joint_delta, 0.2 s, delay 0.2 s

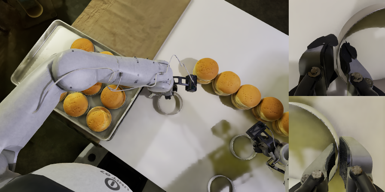R joints -8 -50 -37 -32 -44 -54 -13, 497 -409 -19, 14 36 -92, 94 -34 0, 4. L joints 2 -88 39 -54 -9 -8 -32, 487 6 -15, 16 -26 -95, -87 -50 -1, 3. Camera 238 -7 904, 18 11 -98, 54 -84 0

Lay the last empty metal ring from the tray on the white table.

R499495494508501498493522 L507498501509498493501522
